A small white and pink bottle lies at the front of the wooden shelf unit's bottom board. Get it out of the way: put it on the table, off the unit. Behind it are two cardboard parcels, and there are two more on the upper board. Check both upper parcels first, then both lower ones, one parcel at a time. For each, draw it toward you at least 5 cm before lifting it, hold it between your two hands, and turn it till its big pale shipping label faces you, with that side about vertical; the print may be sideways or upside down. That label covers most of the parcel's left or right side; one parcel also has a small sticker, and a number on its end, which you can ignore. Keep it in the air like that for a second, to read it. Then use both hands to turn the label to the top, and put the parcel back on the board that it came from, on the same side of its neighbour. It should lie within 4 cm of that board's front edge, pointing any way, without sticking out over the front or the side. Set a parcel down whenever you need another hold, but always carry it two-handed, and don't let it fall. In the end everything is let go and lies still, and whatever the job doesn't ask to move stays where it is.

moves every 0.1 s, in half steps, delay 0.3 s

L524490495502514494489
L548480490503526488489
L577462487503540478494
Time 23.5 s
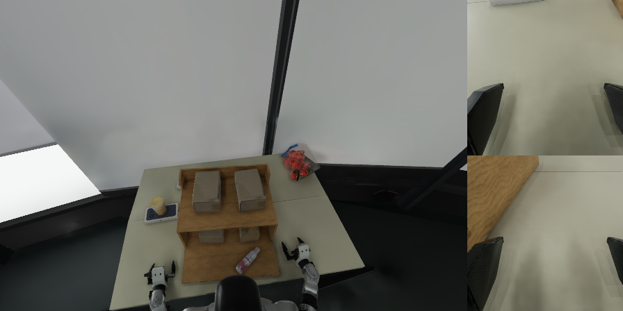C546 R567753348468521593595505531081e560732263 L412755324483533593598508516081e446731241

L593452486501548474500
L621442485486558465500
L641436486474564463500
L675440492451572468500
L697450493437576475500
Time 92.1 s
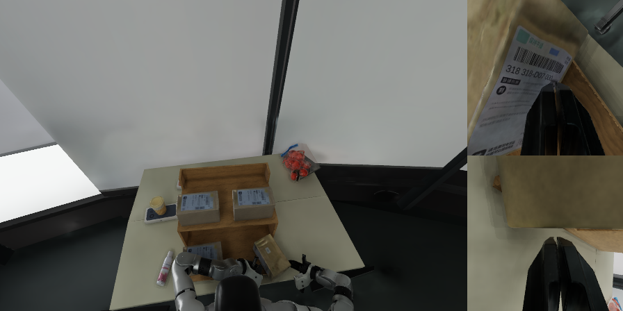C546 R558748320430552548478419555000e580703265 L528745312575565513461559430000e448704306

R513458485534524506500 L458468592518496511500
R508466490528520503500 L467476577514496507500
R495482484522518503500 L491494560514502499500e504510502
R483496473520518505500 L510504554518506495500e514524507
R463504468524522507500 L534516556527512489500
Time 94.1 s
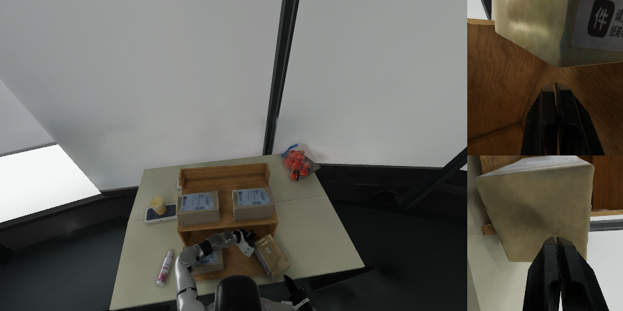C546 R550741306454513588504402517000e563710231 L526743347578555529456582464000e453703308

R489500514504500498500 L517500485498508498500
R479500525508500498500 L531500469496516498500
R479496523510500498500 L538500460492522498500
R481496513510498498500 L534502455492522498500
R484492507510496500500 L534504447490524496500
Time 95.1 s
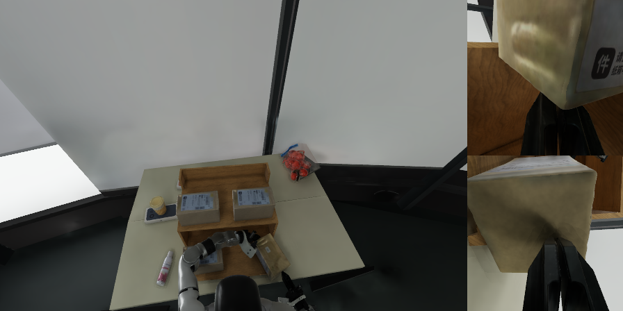C546 R548741309457508590504401510000e562713232 L530743344581555522454582465000e455703309

R515470565504508502500 L513468435483494481500
R505452568502504502500 L513442437483488473500
R491440566504500500500 L513430441485488469500
R483440561506496500500 L515426443489492467500
R476450547504494498500 L519440443491498472500e475516481
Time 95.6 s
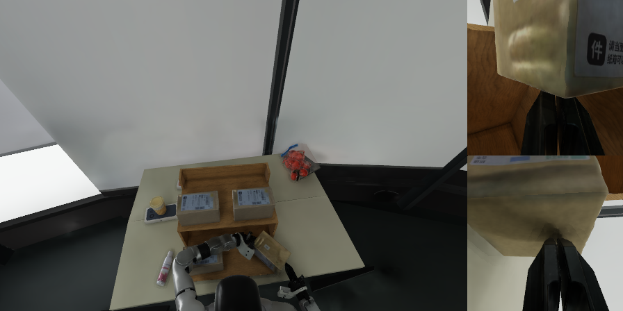C546 R554739321466509594504401511000e564716237 L524741342578554532464580452000e448703306

R472458537504490498500 L522448445495502474500e483518485
R469468519504488500500 L530458453499508480500
R468476509506486502500 L534466461501514486500
R466482502506486502500 L536476464501516488500
R466482500506486500500 L536478464501518488500
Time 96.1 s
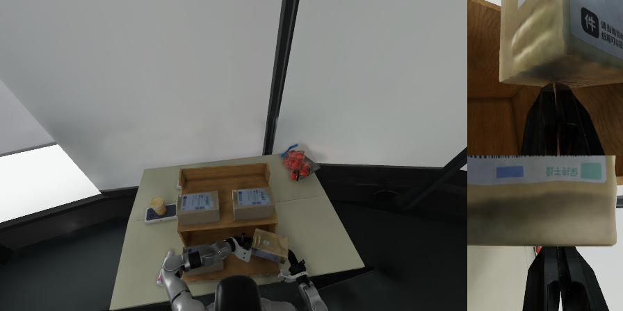C546 R556732331471511595502401512000e566718241 L520733339579546542483581444000e440704302

R466482500508486500500 L536478464501518488500
R466482500508486500500 L536478464500518490500
R466484500508484500500 L534478463500518490500
R466484500506484500500 L534478463500518490500
R466484500506484502500 L534480463500518490500
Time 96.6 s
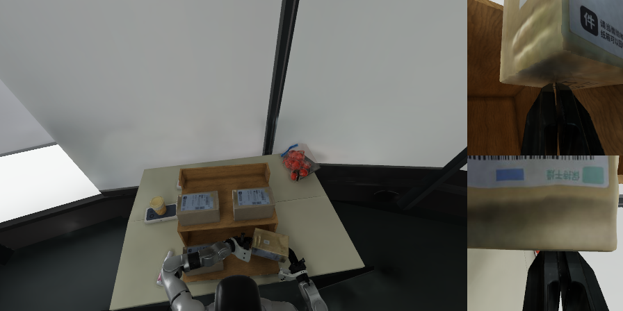C546 R557732331472511595503401512000e567717242 L520732339579545542483581444000e440704302

R464484500506484502500 L536480464500518490500
R466484500506486502500 L534480463502518490500
R464484498506484500500 L534480463500518490500
R464484498506484500500 L534480463500518490500
R464484500506484502500 L534480463500518490500
R464484500506484500500 L534480463502518490500
R466484498506484500500 L534480463502518490500
R454484500492480504500 L524478461488512491500
R444484500480476505500 L514476457474506493500
R432484497462472508500 L502474452458498494500
R428486493452470508500 L496474448448494496500
R425492485434466507500 L489482435432486501500
R427496477424462507500 L485488425422480505500
R431500469422462507500 L486500417417478512500
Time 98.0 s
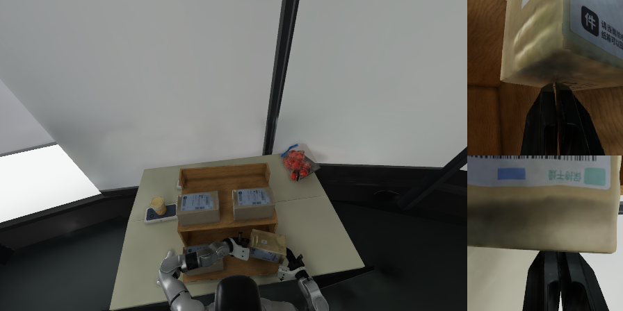C546 R552733331464532588503407536000e571713245 L515732337573556538488566425000e438702301

R438506463426462507500 L488506415421480515500
R449508466442468505500 L497510426435488513500
R461510470456474506500 L507510440450494508500e527510517
R471508479472482507500 L514504459468500503500e523514513
R475504485482486505500 L517500471478500499500
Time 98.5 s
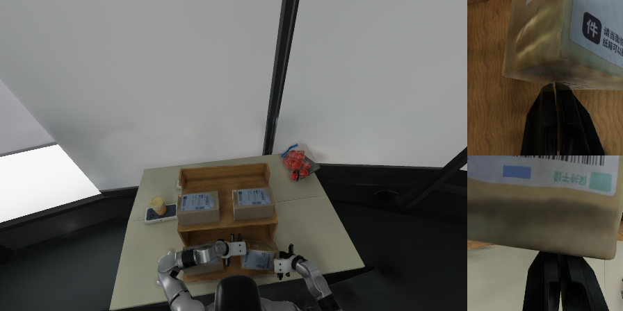C546 R543738326451574545491444582000e580703257 L505736325555582514506513401000e439698303

R482504495488488505500 L517498489488500497500
R488502503490490504500 L516500501492500498500
R493508516486492503500 L513504519496498502500
R495514524480492501500 L509512528496496508500
R495520528476496503500 L510518535497496512500
